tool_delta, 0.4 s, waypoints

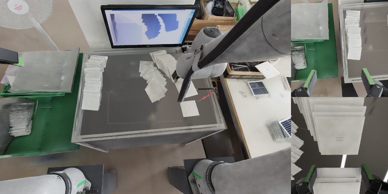R 237 675 439, -4 100 6, 95 1 30, 89. L -378 320 250, -2 89 46, 100 0 4, 91. Camera 718, 3 90 43, 100 -3 0

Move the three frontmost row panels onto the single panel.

R426489497499497505490
